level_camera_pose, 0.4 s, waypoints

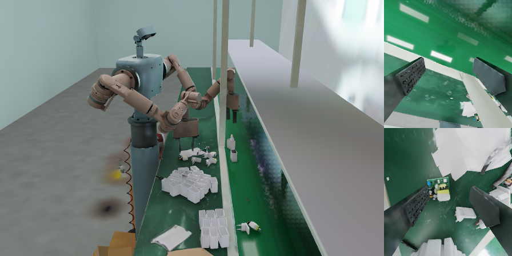R -34 814 1867, 2 100 3, 98 -3 17, 67. L 266 743 2203, 6 100 -2, 37 -4 -93, 82. Camera 873, 0 34 94, 100 0 0
R492703717502600503598497517067 L566686801506600498537496407082

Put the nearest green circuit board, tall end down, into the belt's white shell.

R486706718500600501597500526066
